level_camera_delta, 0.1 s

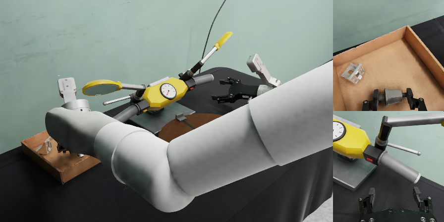R 179 537 1079, -87 13 48, 42 -32 85, 70. L -258 581 814, -27 71 65, 92 0 38, 51. Camera 613, 0 50 87, 100 0 0

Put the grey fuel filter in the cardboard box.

L501508503500500500460
